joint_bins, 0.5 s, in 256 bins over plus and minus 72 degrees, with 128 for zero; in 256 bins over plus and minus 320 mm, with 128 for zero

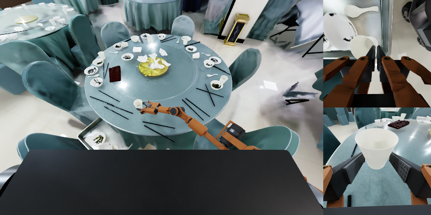R joints 137 -96 -145 -45 72 28 -46, 538 164 90, 43 76 -49, 87 -49 1, 57. L joints -64 -60 138 -94 13 59 -19, 167 438 -202, 10 14 -98, -67 -73 -17, 4. Torso joints 27. Base. Camera 58 -1 823, 54 -1 -84, 0 -100 1

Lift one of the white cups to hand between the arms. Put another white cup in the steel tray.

128 128 128 128 128 128 128 157 126 124 128 138 129 122 128 0 128 128 128 128
